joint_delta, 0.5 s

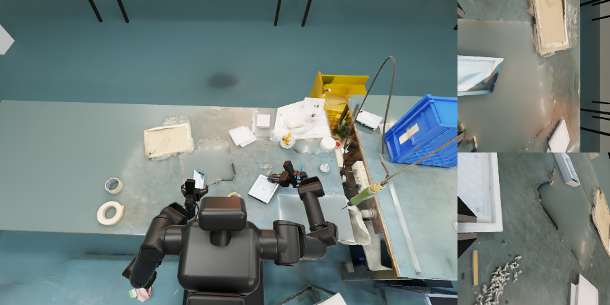R joints -10 -42 13 -82 -18 19 65, 437 -258 32, 24 79 -56, 88 -42 -23, 12. L joints 27 24 -13 -140 30 41 35, 362 177 92, 85 -1 -53, -1 -100 0, 107. Camera -120 -34 1335, 49 2 -87, 4 -100 0

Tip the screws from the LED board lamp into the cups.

R496502503505500501502514 L500500500500500500500499
